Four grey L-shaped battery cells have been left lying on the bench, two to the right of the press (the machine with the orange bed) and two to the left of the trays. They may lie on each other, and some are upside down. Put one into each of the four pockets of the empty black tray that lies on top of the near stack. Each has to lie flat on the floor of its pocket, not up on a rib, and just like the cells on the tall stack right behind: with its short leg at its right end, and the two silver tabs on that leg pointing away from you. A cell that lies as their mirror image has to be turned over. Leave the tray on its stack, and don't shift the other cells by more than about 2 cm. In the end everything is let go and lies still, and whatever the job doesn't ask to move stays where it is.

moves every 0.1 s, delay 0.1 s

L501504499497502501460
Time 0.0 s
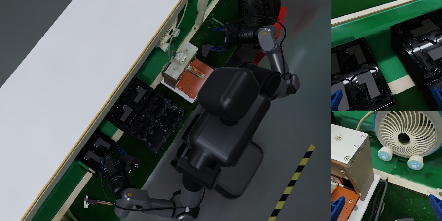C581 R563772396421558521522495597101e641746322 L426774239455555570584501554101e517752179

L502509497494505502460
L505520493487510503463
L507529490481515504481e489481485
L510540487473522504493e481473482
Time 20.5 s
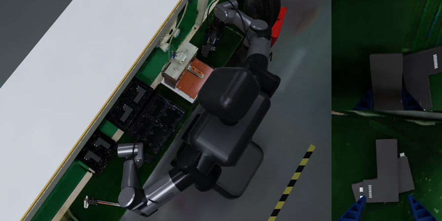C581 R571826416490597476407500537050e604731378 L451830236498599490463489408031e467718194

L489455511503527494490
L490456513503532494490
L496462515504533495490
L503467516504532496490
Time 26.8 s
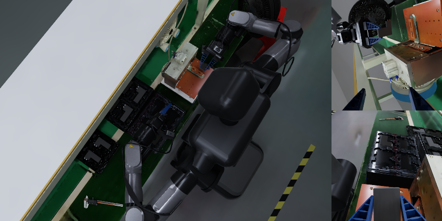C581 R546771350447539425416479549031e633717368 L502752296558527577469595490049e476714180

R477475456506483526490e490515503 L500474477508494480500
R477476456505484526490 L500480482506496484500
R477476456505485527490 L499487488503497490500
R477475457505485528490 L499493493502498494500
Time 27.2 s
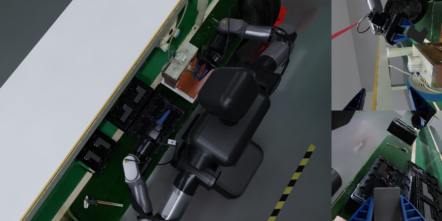C581 R537761332454527416421444526031e629725368 L502741288556503583496600498049e487716172

R477475457504486529490 L500497497501499497500
R477475456503487530490
R477475456503488531490e469530499
R477474456502488531490e464529499
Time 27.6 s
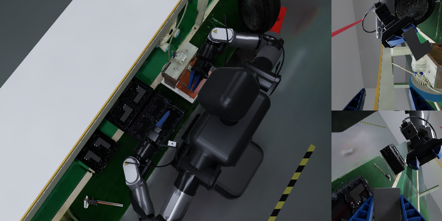C581 R528752314462514409449415508031e619738367 L501739287555500583500600500049e489716171

R480477459502490528490
R481478463501491526490
R485482470500493521490
R488485476500495517490
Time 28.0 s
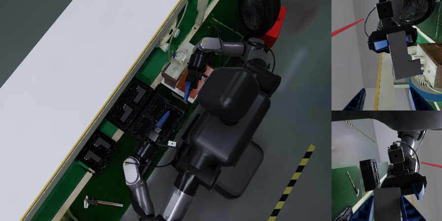C581 R520743298471504404485401501031e606749365 L501739287555500584500600500049e489716171

R492491484500497512490
R495494490500498507490
R497497496500499503490e495498503
R499498499e498497504
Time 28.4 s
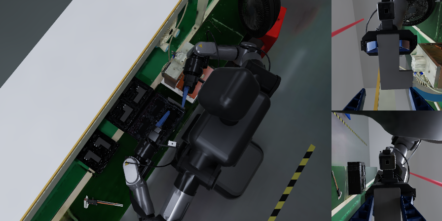C581 R517740292475500403500400500031e600753363 L501739287555500584500600500049e489716171

hold
hold
hold
L504500503
L507500507
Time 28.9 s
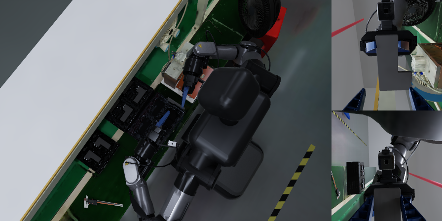C581 R517740292475500403500400500031e599752363 L502739287555500584500600500049e489716171

L514501514
L520501521500501500500
L519499520
L515498517
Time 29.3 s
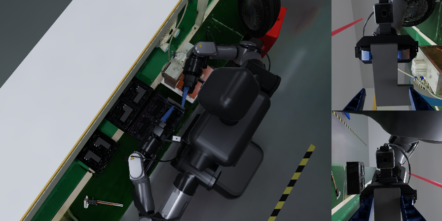C581 R517739292475500403500400500031e599752363 L507740293555501584500600499049e487719173

L510499510
L506499505
L502500503500501500471
L501500501500501500471
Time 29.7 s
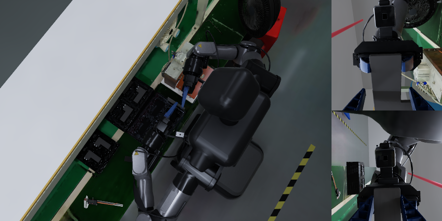C581 R517739292475500403500400500031e599752363 L510740297555501583500600499043e485722175

L500500500500500499483e502505500
L500500500500500499490e503505500
L500500500500500500490
L500500500500500500490
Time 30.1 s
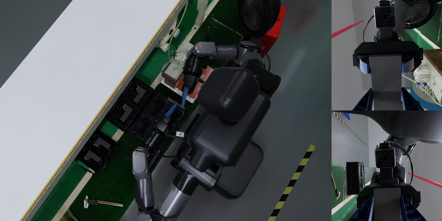C581 R517739292475500403500400500031e599752363 L511740297556500583500600500031e485723175

hold
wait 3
R500501500500500500514
R500501500500500500510
R500500500500500500506
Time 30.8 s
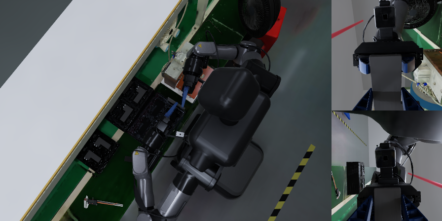C581 R517740292475500403500400500038e599752364 L511740297556500583500600499031e485723175

hold
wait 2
R502500506500500500509 L496500495
R503500513500500500509 L492501489
R508508527504503498505 L485512487498500510490
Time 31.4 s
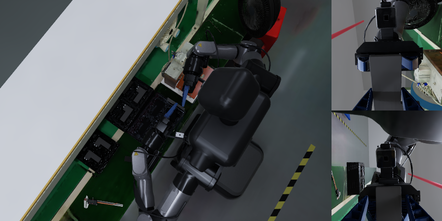C581 R517740294476500403500400500046e601751364 L510739296556500583500600500031e486722174

R513516537507506496500 L481522487496501520490
R517522542510508495500 L479529489494503528490
R518525543512509494500e539466511 L478533491494504531490
R519526543512510494500e537463509 L477533492494506532490e490482505
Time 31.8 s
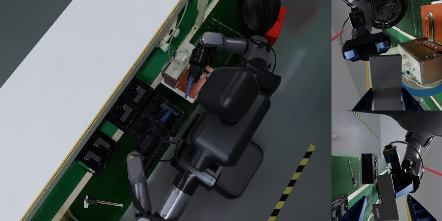C581 R523746308468512406495401489049e611744367 L502749291555522581470595494031e484714174

R520526544513509494500 L478534491493508532490
R520526544513509495500 L477532492493511531490
R519526544513509496500 L478533492493513530490
R520526543513509495500 L478532492492514528490
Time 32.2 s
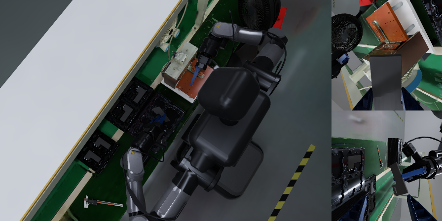C581 R530757326458532415486405471049e624731369 L493764287547554570429570493031e479707177

R520526544513508495500e521470497 L479532491491515527490
R521526544514508496500e518472497 L477532492491517527490
R521526544514508496500 L478532493490519525490
R521525543514508497500 L478531494489520523490e484523523
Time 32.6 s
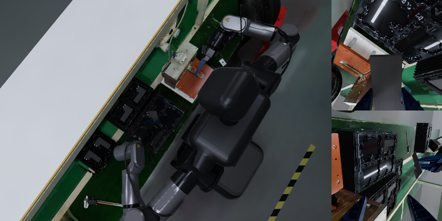C581 R538768345451550429478414455049e632721367 L483779282534580550407536506031e473708183

R520525544514508497500 L479531494489521522490
R520525544514507497500e510488494 L479531494488522520490
R519525543514506498500e508490494 L480531493486522519490
R520527542515504497500 L481528495487521516490
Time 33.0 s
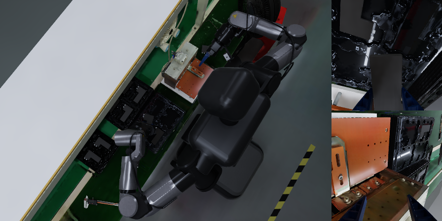C581 R547778363447565447470426440049e637717364 L474793278517595525406509532031e467717194

R519527541515503496500 L484526495487520513490
R518528539515500495500 L486521495489515510490
R518530538516498495500 L490516497491513507490e490495523
R516532537515496493500 L493510497494509505490e491488517
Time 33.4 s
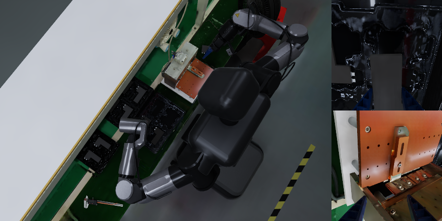C581 R555790380450579464465444425049e637715364 L467803276504600505416501554031e463722206

R516534536515494491500 L495506498496505504490
R514535535515491490500 L497503499498502502490
R514536533514490489500
R513537532513489487500 Le496485503
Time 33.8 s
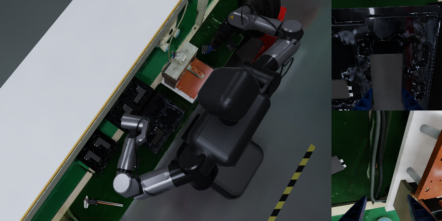C581 R562805395465591479467468411049e632716369 L466805275500600500419500559031e460720210

R512538531513489485500 Le495483504
R509535529511490486500 L498499498
R507532525509491488500
R505526520507492490500
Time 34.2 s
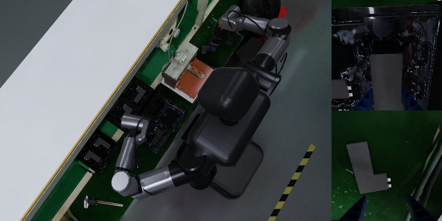C581 R569821409488599493477491403049e622721374 L466805276500600500420500560031e459716212

R502520515505494492500 Le498490502
R500513510503497495500 Le497488502
R500508505501498497500 L498499499
R500504502
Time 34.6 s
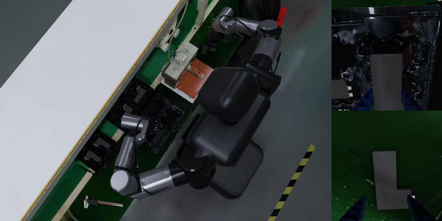C581 R571828415499600500484500401049e615727376 L466805276500600500420500559031e459714212

R499502499
hold
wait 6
R502508499 L500506500
R504515499 L501512501
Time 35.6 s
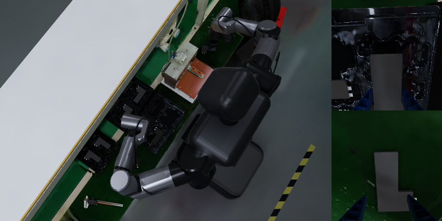C581 R571829415500600500485500401049e614728375 L465806275500600500420500559031e459714212

R504518499 L502520501
R502517500 L502525501500499499490
R500512500 L502520499
R500507500 L502514499
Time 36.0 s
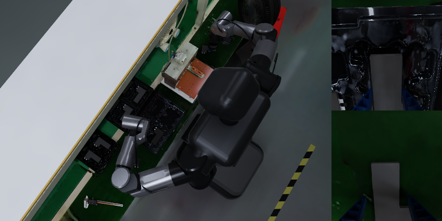C581 R572836414500600500485500401049e613732374 L465813276500600500419500559031e459718214

R499502501501500500471 L502508501
R500501500501500500471 L502506500
R500501499500499500483 L501503500
R501501500500500500490 L501502500e499497502
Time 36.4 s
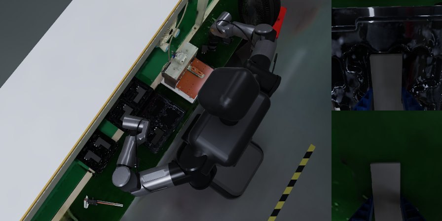C581 R572837415500600501485501401031e612733374 L465816276500600500419500558031e459719214

R501501500500500500490 L501501501500500500514
R501501500500500500490 L501500501500500500505
hold
hold
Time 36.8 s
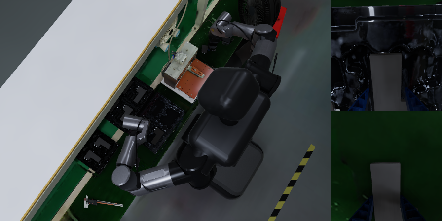C581 R572837415500600501485500401031e612733374 L465816276500600500419500559038e459719215

hold
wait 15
R501492499 L499492499
R501484499 L499484499
R500470491496508506490 L489480491500489501500
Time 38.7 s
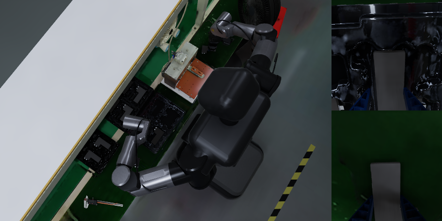C581 R572835414500600500485500401031e614731374 L466815276501600500419501559036e459718214

R499461481492515512490 L482481483500479500500
R503458473488520514490 L476486474500472500500
R503458468485523515490 L474490471500468500500
R504459467483525514490 L474492468500467499514
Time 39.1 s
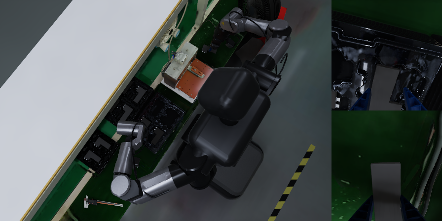C581 R570820404480597488463481409031e626721371 L459808268501600500404501529036e460712206

R505459466481525514490 L473492468500466499514
R503460466480524512490 L474496468499466500508
R501462465478523509490 L476499469499466500500
R495465463478519507490e520500476 L480504469499466500500
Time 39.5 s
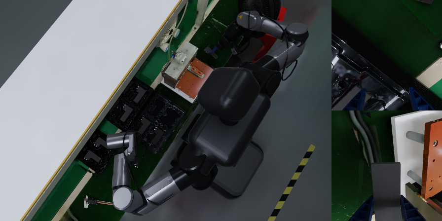C581 R569802389454584473442448438031e639714362 L449806256502600501402502479049e464706197

R492467463478516505490e516502478 L482508469499466500500
R487469462479512503490 L487514470499467500500
R485472460480510500490 L488518469498466500500e508508488
R482476458481506498490 L492524469498466500500e508512489
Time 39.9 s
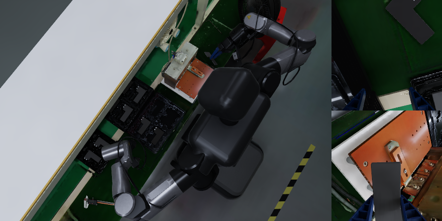C581 R565789373442570459434430473031e644713355 L443810244502600501425502434049e466705192

R480479457481502497490 L494528471499467501500
R476483456483498495490 L498529474499470501500
R474485455485496494490 L499528475499472500500
R472485454485494493490 L500524480499478500500
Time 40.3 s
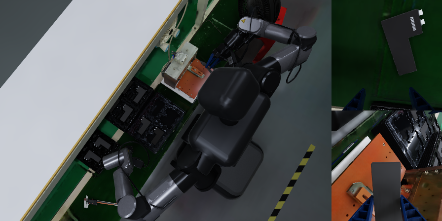C581 R556781355444561444429430495031e642710358 L440821233500600501464501407049e469710189

R472485454485493493490 L499519483499483501500
R472485455487492493490e474508526 L499512490500489500500
R472485455487492493490e471515524 L500508492500493500500
R469487457490493493490 L499503496500497500500
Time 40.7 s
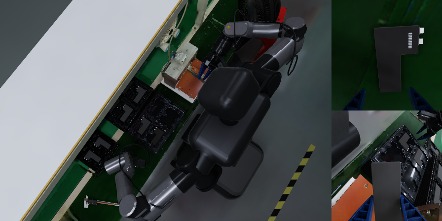C581 R545776336456552427421439504031e633711369 L440828228500600500486500401049e470713188

R468491460492495491490 L500501498
R468495464496497489490
R466499467499499488490
R464504471503502486490
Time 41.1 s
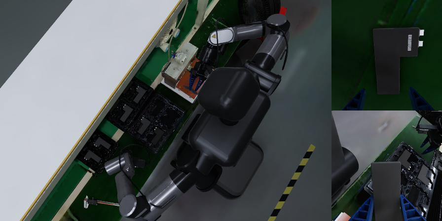C581 R532774320468551420411455507031e618718377 L440829227500600500488500401049e470714188

R463509474507504484490
R463514478511507483490
R462517481514509482490e433518504
R462522485518511482490e425517497
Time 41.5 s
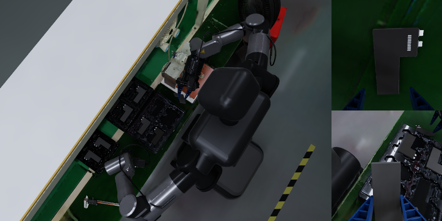C581 R518781311476568431403481515031e597725381 L440829227500600500488500401049e470714188

R473513490513507490490
R472515491515509489490
R466527494521516483490
R460528489524515483490
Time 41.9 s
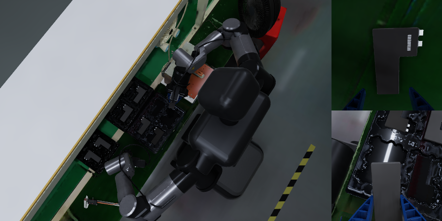C581 R506790308483587453405498531031e571730377 L440829227500600500488500401049e470714188

R462527490524514486490
R465524490522514489490e428484450
R473520493518511491490e445480456
R476515498516508494490
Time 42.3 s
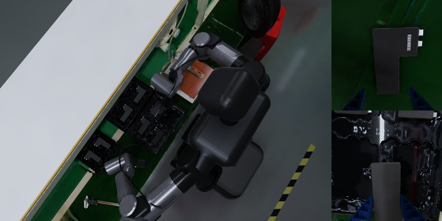C581 R492802304496599485415504553031e540729360 L440829227500600500488500401049e470714188

R485510499511506496490
R491506498507504498490
R495502500503502499490e491487492
R498500500e495487499
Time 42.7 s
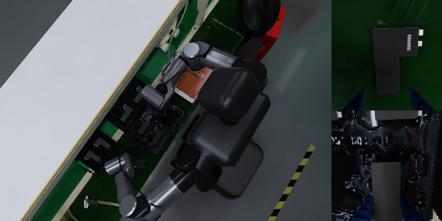C581 R486806303501600499420501560031e530726349 L440829227500600500488500401049e470714188

R497498505
R499499503
R499499502
hold
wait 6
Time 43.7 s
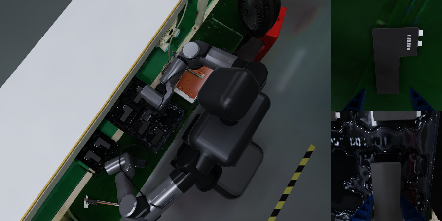C581 R486806304501600500420501560031e529723348 L440829227500600500488500401049e470714188

R500506500 L498508500
R500512500 L496516500
R501520500 L498518500
R501524500500499500490e497498495 L500518499
R502520500e495494496 L501513499
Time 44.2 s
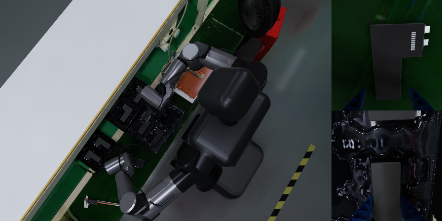C581 R485811304500600499420501560031e529725348 L439834227500600500487500401049e469718190

R500512503 L501508499
R500507500 L501503499500500500471
R500505499 L502502499500500500471
R501503499e497495498 L502501499500499500483
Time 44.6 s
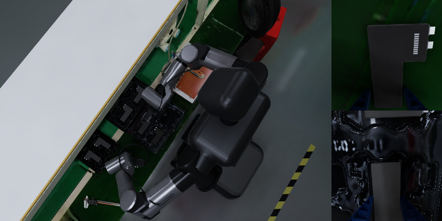C581 R485816305500600500420500560031e528724347 L438837227500600500487500401034e469720191

R501502498e497495499 L502501499500499500490
R499500501501499500514 L502501499500500500490
R500500499500499500505 L502501499500500499490
L502501499
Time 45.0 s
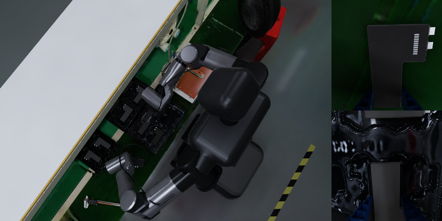C581 R485817304500600500419501559036e527723346 L438837227499600500487500401031e470720191

L502501499
L502501499
L502501499
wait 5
L501501500500500500514
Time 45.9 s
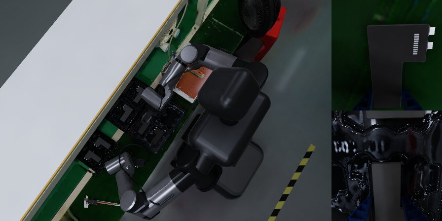C581 R485817304500600499419501559036e527723346 L438837227500600500488500401031e469720191

L501501500500500500506
hold
hold
hold
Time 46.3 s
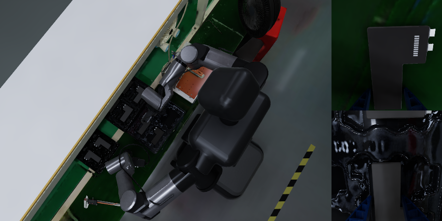C581 R485817304500600499419501559036e527723346 L439837227500600500488500401037e470720191

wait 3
L499501500
hold
hold
L499501500500500500483
L500501500500500500483
L500501502500500501490
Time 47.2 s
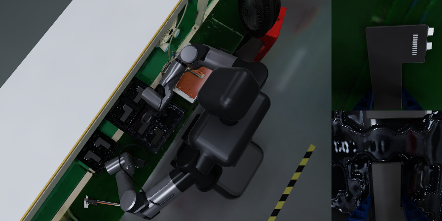C581 R485817304500600499419501559036e527723346 L439837227500600500488500401031e470720191

L500501502500500501490
L500501501500501500490
hold
hold
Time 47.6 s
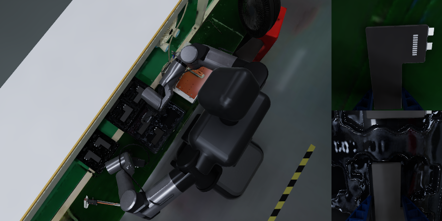C581 R485817304500600499419501559036e527723346 L439837227500600500488500401031e470720191

hold
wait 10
R500491500 L500492502
R500482500500501500500 L501484502
R501469501492509504500 L503469512506504496490
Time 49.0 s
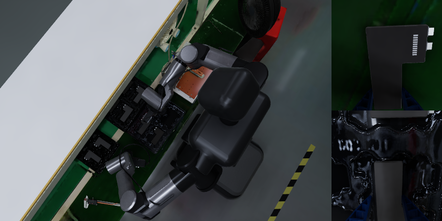C581 R486815304501600500419501559036e528722348 L440836227501600499487499401031e470719190

R504462502484516506500 L506459522511508491490
R506459505478520506500 L507456529515511489490
R508459503474522505500 L511456533518513488490
R509459505473522503514 L512456533520512488490
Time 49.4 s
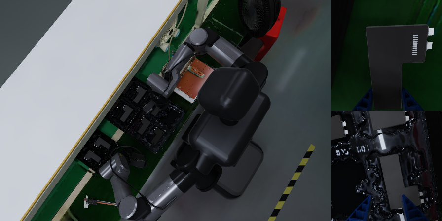C581 R488799304490597476434512574036e539717364 L447821236519597515475520405031e470712187

R510460505472521502514 L513457532520512488490
R512461505472520501508 L514458531519510490490
R514463505472519499500 L516459533520509491490
R516464506472518498500 L519461532520508492490e505505495
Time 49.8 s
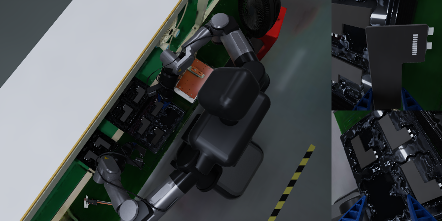C581 R492782304477579443457544579049e562718379 L455803249540584537466551421031e470710186

R518466507472518497500 L520462532519506493490e505506494
R521467507472518496500 L524463532519504494490
R524469506472517495500 L526464532518502494490
R527470506470516494500e561514493 L528465530516500494490
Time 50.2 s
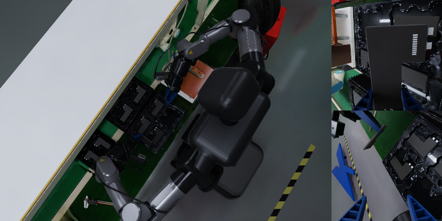C581 R500766305462551423477576561049e585721384 L465788263553565555468575442031e472712184

R529472506469515493500e561515487 L528466530516499494490
R528475506470513493500 L529466530515499494490
R527477506472511492500 L530467530514498494490
R522482505477507493500 L531467530515498494490e511511491
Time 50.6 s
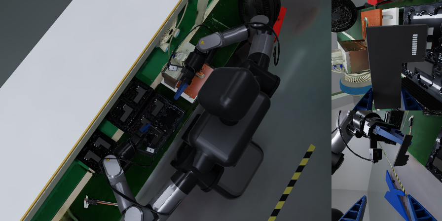C581 R511753306450518415492596525049e607725379 L478774276557545569477589461031e475712181

R518486504482505495500 L531467530515498494490e512517492
R510490503488504497500 L531466531515497493490
R507494502492502498500 L532466531514497493490
R503497501496501499500 L530468528513497494490
